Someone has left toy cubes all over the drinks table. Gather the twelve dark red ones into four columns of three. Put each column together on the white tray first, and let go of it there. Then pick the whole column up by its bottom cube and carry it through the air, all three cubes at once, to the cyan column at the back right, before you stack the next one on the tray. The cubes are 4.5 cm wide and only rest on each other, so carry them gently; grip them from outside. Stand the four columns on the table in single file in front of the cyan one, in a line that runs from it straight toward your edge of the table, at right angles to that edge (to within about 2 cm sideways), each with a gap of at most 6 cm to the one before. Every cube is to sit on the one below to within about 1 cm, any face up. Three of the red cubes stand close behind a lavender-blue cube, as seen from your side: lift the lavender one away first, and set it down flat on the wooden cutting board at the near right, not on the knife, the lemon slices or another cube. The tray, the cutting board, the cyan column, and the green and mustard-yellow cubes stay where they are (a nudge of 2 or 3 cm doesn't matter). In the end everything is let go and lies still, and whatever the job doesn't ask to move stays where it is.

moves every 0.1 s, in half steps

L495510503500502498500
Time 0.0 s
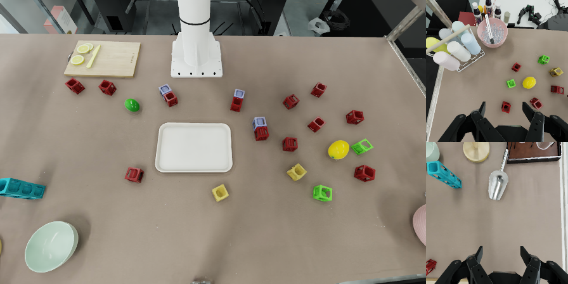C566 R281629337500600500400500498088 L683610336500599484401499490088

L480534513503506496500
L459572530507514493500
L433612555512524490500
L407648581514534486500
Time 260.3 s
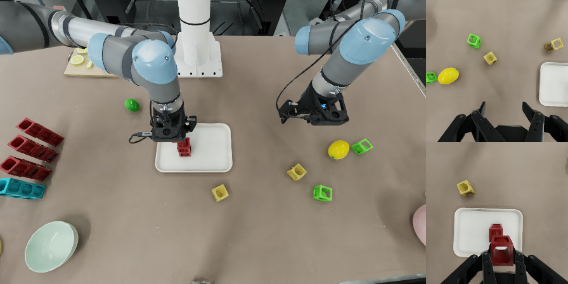C566 R472645320500600500400500495045 L572636330500600500400500495088

R522498501
R512500502
R506500501
hold
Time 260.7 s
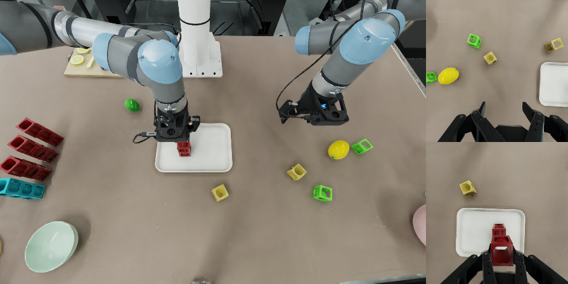C566 R474644320500600500400500495045 L572636330500600500400500495088

hold
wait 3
R501508494
R504514486
R507520481500502500490
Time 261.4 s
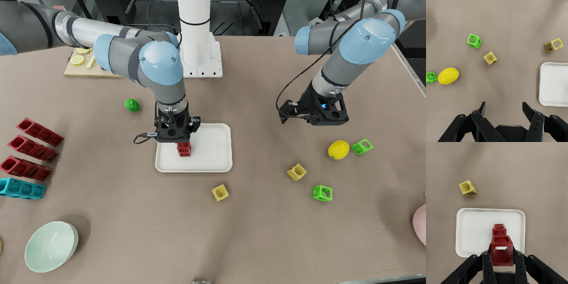C566 R475645320500600500400500496045 L572636330500600500400500495088

R510524477
R507526481
R504526486
R502522490
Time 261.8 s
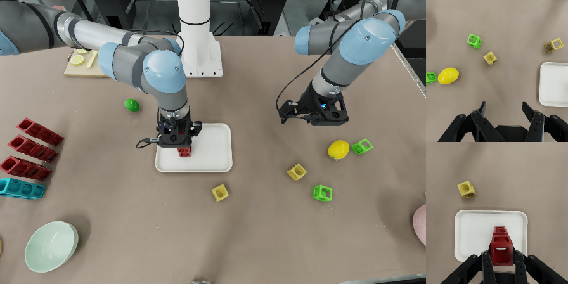C566 R476648318500600500400500496045 L572636330500600500400500495088

R501518494
R502514498
R502510500
R502506500500500500516
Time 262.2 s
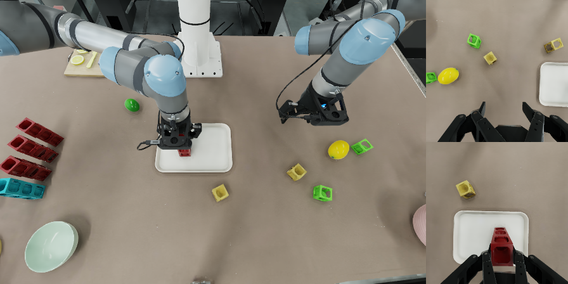C566 R476650318500600500400500496045 L572636330500600500400500495088

R500504500500500500517
R500502500500500500517
R500500500500500500516
R500500500500500500515
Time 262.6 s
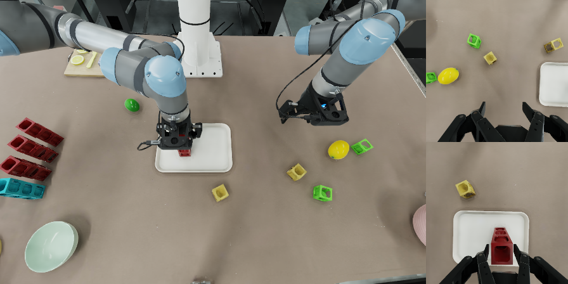C566 R476651318500600500400500496062 L572636330500600500400500495088

hold
hold
hold
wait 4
R500500510488500498511
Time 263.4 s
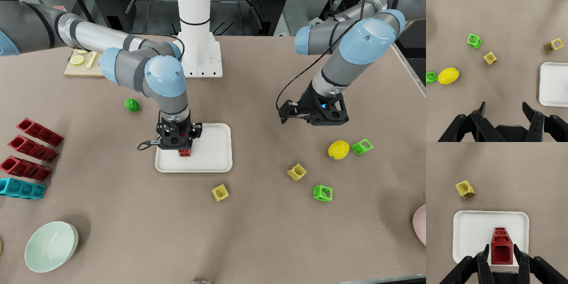C566 R476651318500600500400500496061 L572636330500600500400500495088

R499502520476500498511
R499502530464500499511
R496506538456500497511
R498508540452500499500
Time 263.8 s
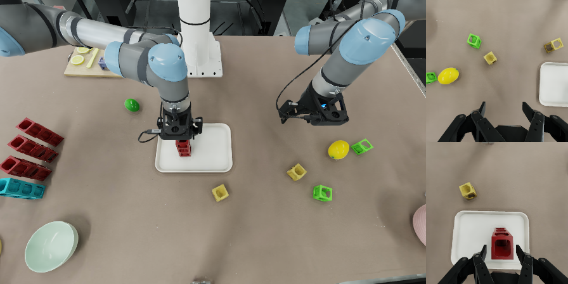C566 R476651321500599487400500496072 L572636330500600500400500495088

R498510542450500496500
R498516540450500496500
R496520538450500496500
R497524534450500498500
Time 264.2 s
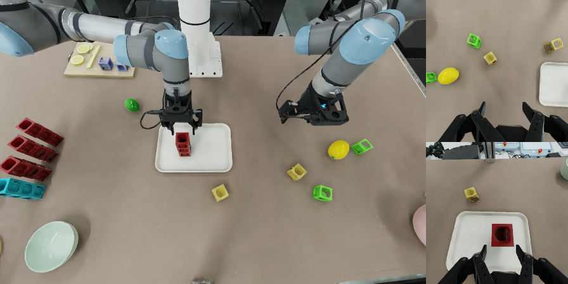C566 R476653325501594467400500496072 L572636330500600500400500495088

R497528530452502499500
R499522522462502498500
R499524518464500499500
R498524514466500497500
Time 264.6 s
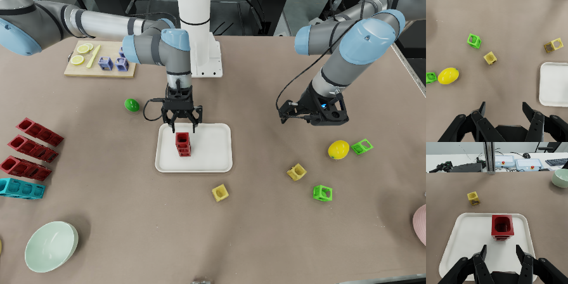C566 R476656328501587451400500497072 L572636330500600500400500495088

R498524510468500497500
R499526508468500497500
R497528506470500499500
R495526503472500500500
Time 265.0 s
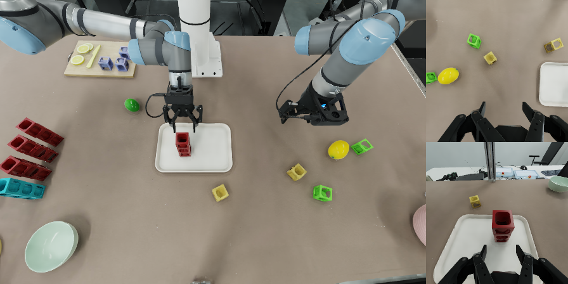C566 R476659329502579439400500497072 L572636330500600500400500495088

R495524503476500500500
R496522501478500501500
R496522499480500499500
R496520499480500499500
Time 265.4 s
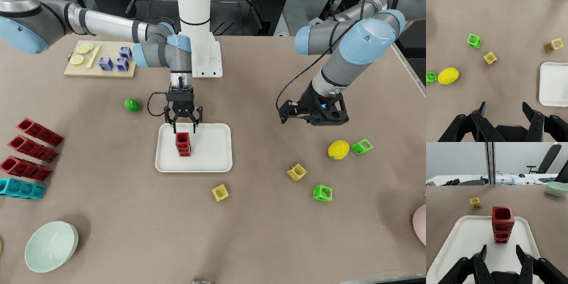C566 R476662330502573432400500497072 L572636330500600500400500495088

R496518499482500499500
R496516499484500500500
R498516500486500500500
R498514500488500500500
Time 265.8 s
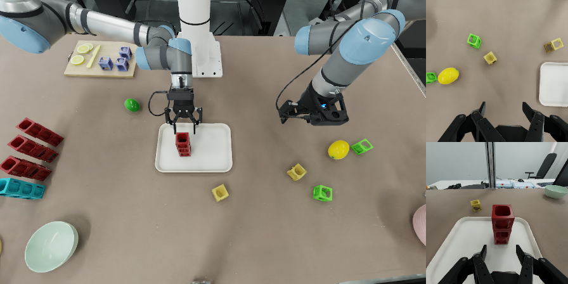C566 R476663330503568427400500496072 L572636330500600500400500495088

R498512500488500500500
R496512499490500500500
R496510499490500500500
R496510497492500501500
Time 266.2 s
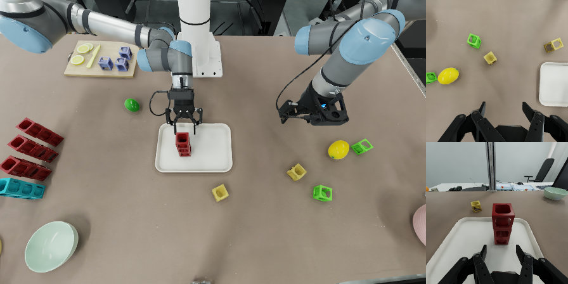C566 R476665329503565424400500496072 L572636330500600500400500495088

R496510497492500501500
R496510497492500501500
R496510497492500499500
R498510500490500498500
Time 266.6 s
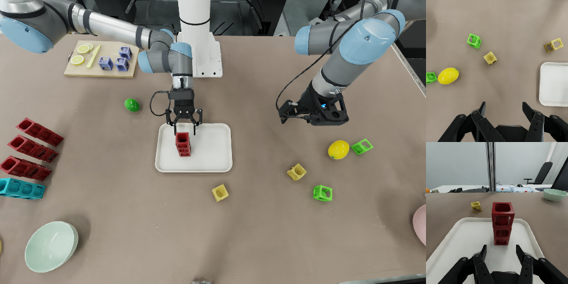C566 R476665329503562422400500496072 L572636330500600500400500495088

R498510500490500498500
R496510499490500500500
R496510497492500501500
R496510497492500501500
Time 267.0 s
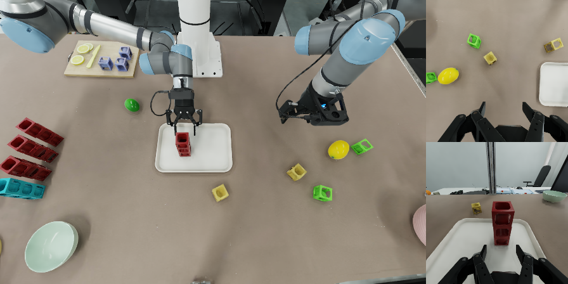C566 R476667329503559419400500496072 L572636330500600500400500495088

R496508497
R498504500
hold
hold
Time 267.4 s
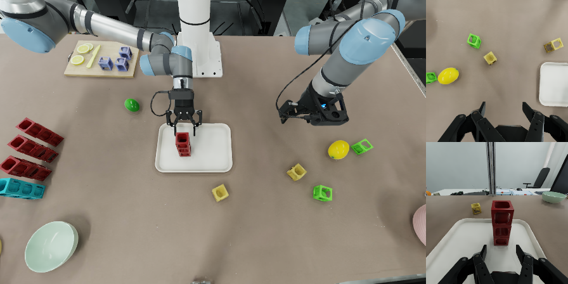C566 R475667329503557418400500496072 L572636330500600500400500495088

hold
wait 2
R500508490
R499514480
R500520472
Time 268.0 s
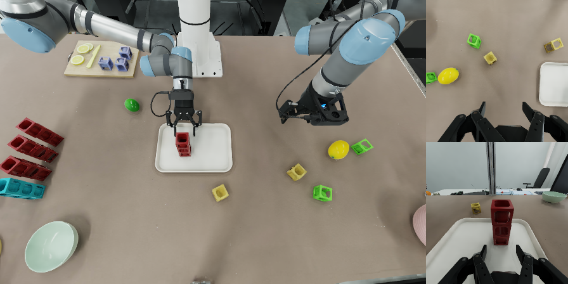C566 R475668328503557418400500496072 L572636330500600500400500495088

R501522464500498500500
R502524460
R500524458500496500500
R500524458
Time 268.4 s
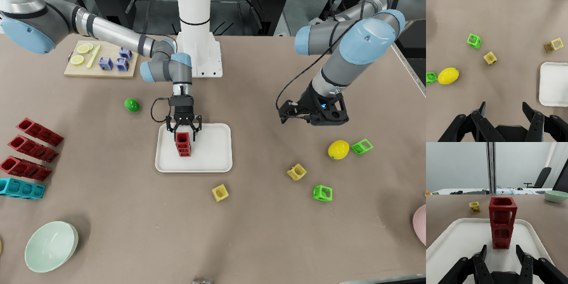C566 R475671324504557418400500495072 L572636330500600500400500495088

R502524458
R502522462500498500488
R503520466500500500488
R502512476500500500488
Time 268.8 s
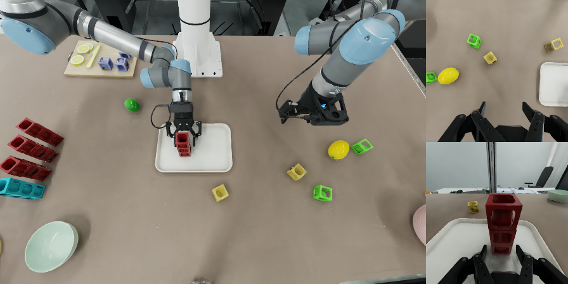C566 R475674320504557418400500495067 L572636330500600500400500495088

R502504486
R501500492500500500460
R503498496500500500460
R503496496500500500460
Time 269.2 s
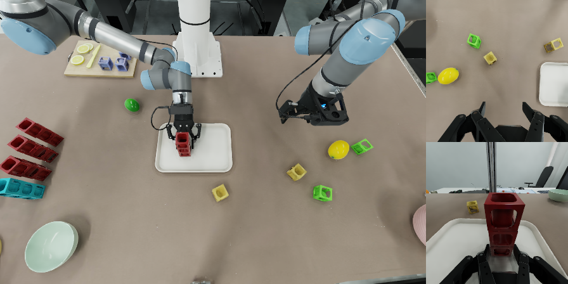C566 R475675319504557418400500495054 L572636330500600500400500495088

R503496496500500500460
R501496496500500500460
R501496496502500500460
R501498496502500500460
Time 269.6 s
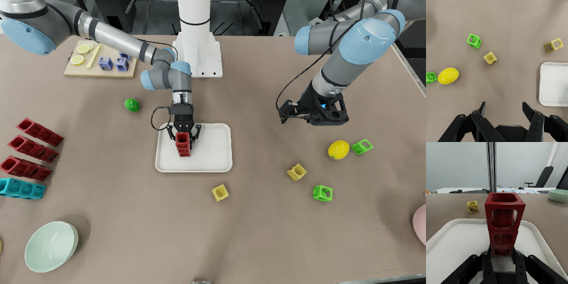C566 R475675319504557418400500495045 L572636330500600500400500495088

R500498498500500500460
hold
hold
hold
hold
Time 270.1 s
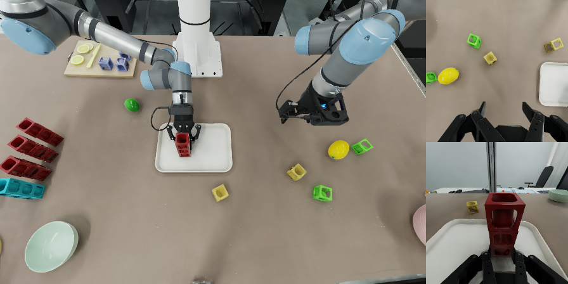C566 R475675318504557418400500495045 L572636330500600500400500495088

R502488500
R502478502
R502468502
R498464502
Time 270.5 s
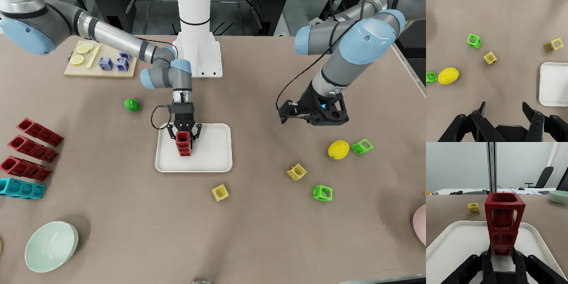C566 R476672319505557418400500495045 L572636330500600500400500495088

R496462499
R494460499
R494458499
R494458499
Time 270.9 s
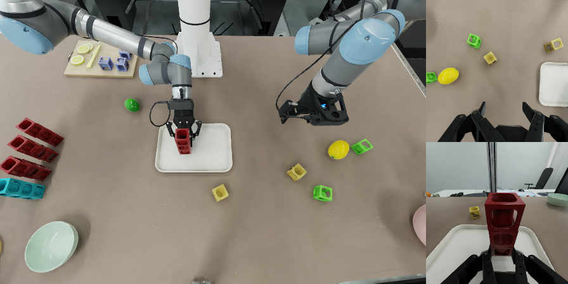C566 R476667319505557418400500494045 L572636330500600500400500495088

R490460500
R486460502
R481462503
R477462503
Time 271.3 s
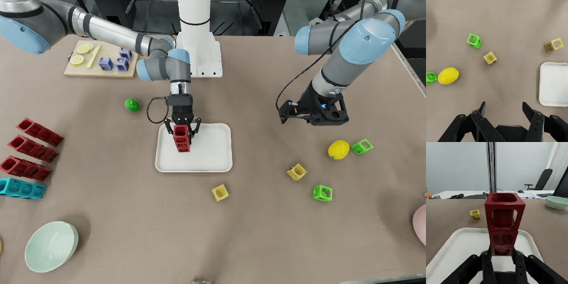C566 R475661319505557418400500494045 L572636330500600500400500495088

R475462504
R475464504
R475464504
R475464504
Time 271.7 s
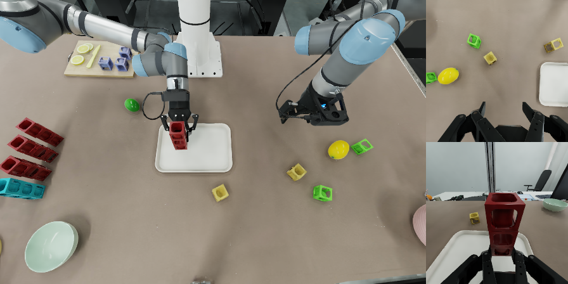C566 R473656319505557418400500494045 L572636330500600500400500495088

R475464504
R475464504
R479472503
R484482502
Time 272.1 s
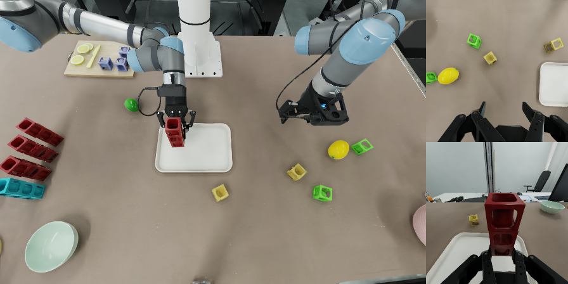C566 R471652320505557418400500494045 L572636330500600500400500495088

R488492500
R492498499
R494502499
R496502499
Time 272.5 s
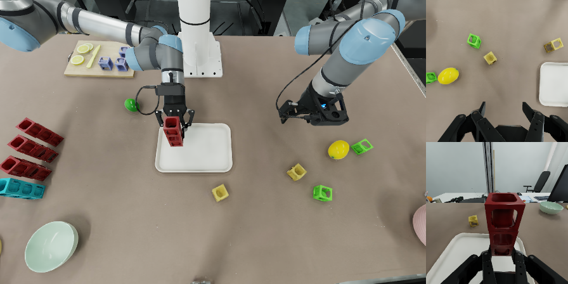C566 R470651320504557418400500495045 L572636330500600500400500495088

R496502499
hold
hold
hold
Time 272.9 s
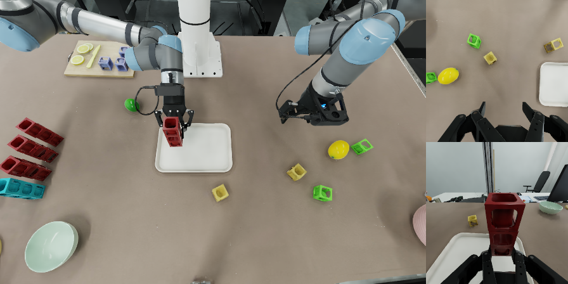C566 R469651320504557418400500495045 L572636330500600500400500495088

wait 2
R485506504502502498490
R442520511504508499490
R373536525506516499490
R296548540506526499490
R220550557508536499490
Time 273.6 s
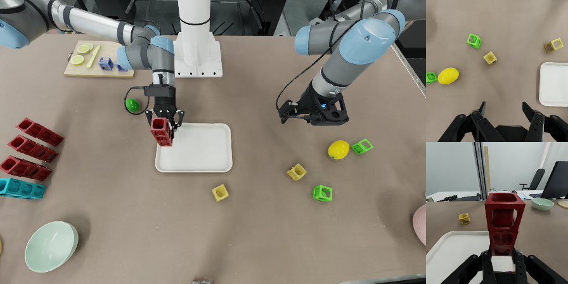C566 R456655322500559419400500501045 L572636330500600500400500495088

R266538551506530499490
R224524561506536499490
R296510548504528501490
R251496557502534500490
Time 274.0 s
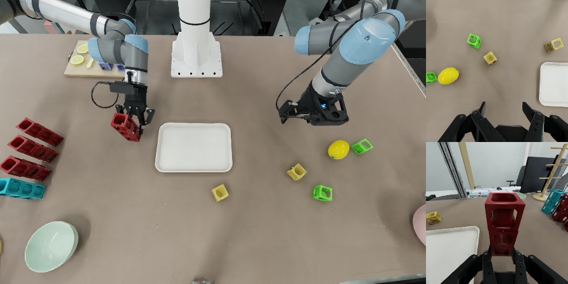C566 R425659328489561421401500515045 L572636330500600500400500495088

R215472568500540502490
R265472557500532500490
R242450562498536502490
R241430564496538501490
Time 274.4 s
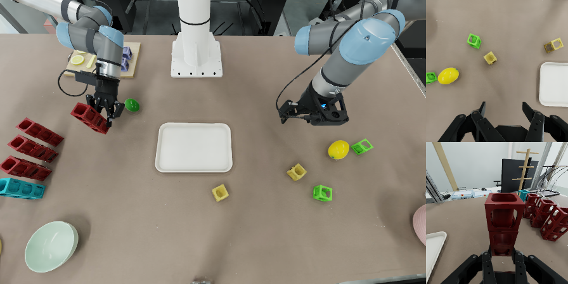C566 R394655335477561424404500529045 L572636330500600500400500495088

R298440550496530501490
R304428549494530501490
R334428543493526503490
R365436536494522501490
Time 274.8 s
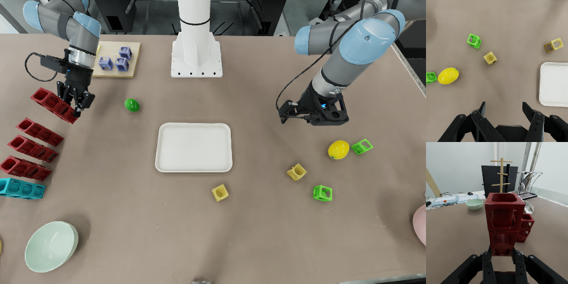C566 R370647341467559426409500541045 L572636330500600500400500495088

R407454526496516501490
R445472518498510502490
R472484510
R487494506
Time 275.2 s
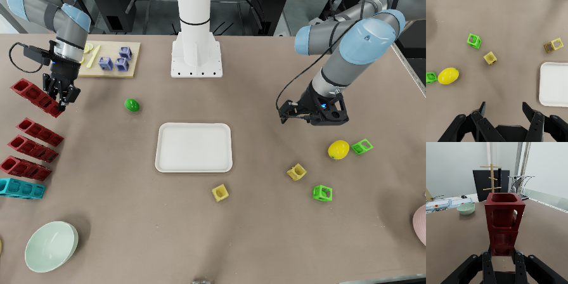C566 R361643344462557427411500546045 L572636330500600500400500495088

R495498503
hold
hold
hold
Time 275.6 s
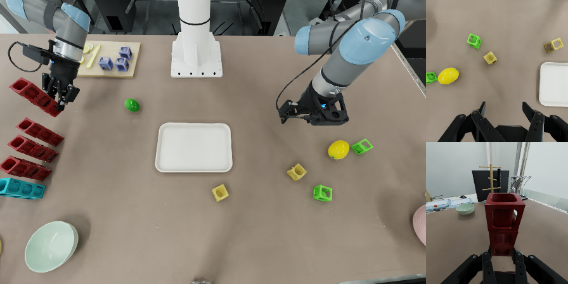C566 R360643344462557428411500546045 L572636330500600500400500495088

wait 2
R494508501
R488518500
R482528501
R475534502
R475538502
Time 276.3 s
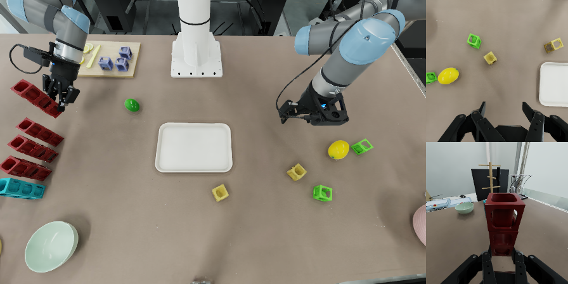C566 R359645344462558428411500546045 L572636330500600500400500495088

R473538502
R473540502
R473540502
R473540502
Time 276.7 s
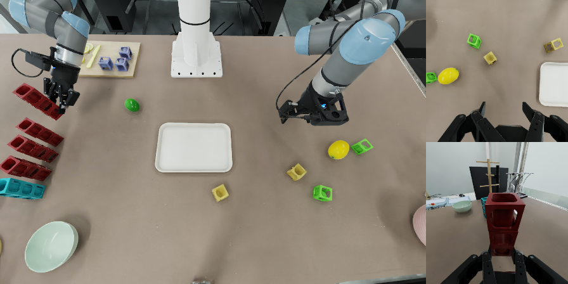C566 R356650345462558428411500546045 L572636330500600500400500495088

R473540502
R473540502
R473540504
R473540504
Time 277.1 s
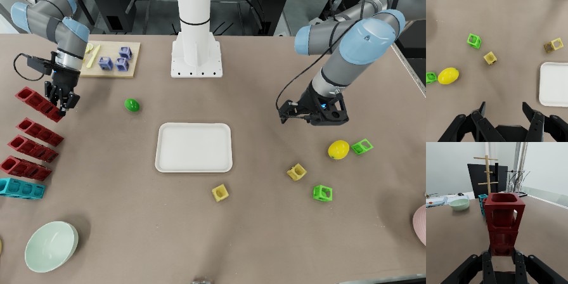C566 R353655345462558428411500546045 L572636330500600500400500495088

R473538504
R473538502
R473538502
R473540502
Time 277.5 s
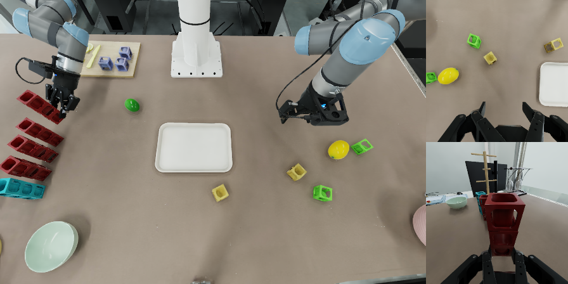C566 R350659346462558428411500546045 L572636330500600500400500495088

R471540502
R471540502
R471540502
R473540502
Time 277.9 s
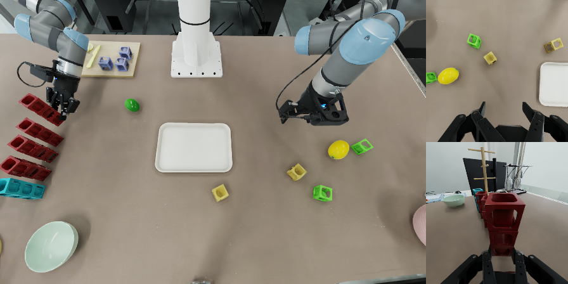C566 R347664346462558428411500546045 L572636330500600500400500495088

R473540502
R473540502
R475540502
R477540503
